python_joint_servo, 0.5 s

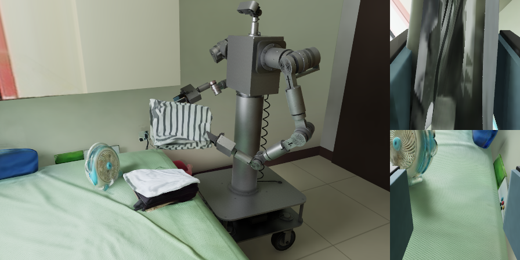R joints 60 -76 67 116 -57 -29 -136, 315 -406 440, 93 2 -37, 13 -95 30, 41. L joints -75 -80 146 -65 -9 -67 56, 321 145 393, 66 -64 40, -34 -73 -60, 27. Camera 855 1408 923, -33 -88 -34, -94 35 0
right.servo_j([1.043, -1.331, 1.161, 2.032, -0.993, -0.510, -2.369])
right.gripper.move(0.041)
left.servo_j([-1.308, -1.397, 2.550, -1.131, -0.164, -1.176, 0.974])
left.gripper.move(0.027)

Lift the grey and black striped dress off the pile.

right.servo_j([1.045, -1.314, 1.150, 2.030, -1.009, -0.522, -2.340])
right.gripper.move(0.040)
left.servo_j([-1.290, -1.374, 2.521, -1.193, -0.146, -1.186, 0.798])
left.gripper.move(0.000)
